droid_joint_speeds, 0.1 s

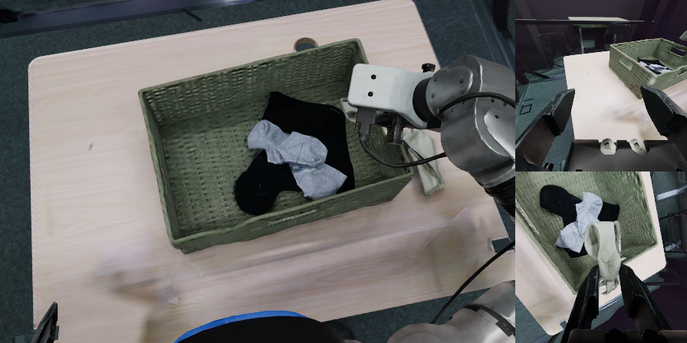R joints -56 -78 30 -13 15 53 70, 322 -218 209, 39 21 -89, 88 -37 29, 21. L joints 16 19 73 -39 -20 46 -84, 167 279 181, 89 -38 -24, -37 -93 6, 82. Camera 83 -2 734, 33 -7 -94, -20 -98 0

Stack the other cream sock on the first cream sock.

[0.27, -0.15, -0.16, 0.30, 0.08, -0.44, 0.01, 1.00, 0.00, 0.00, 0.00, 0.00, 0.00, 0.00, 0.00, 0.00]
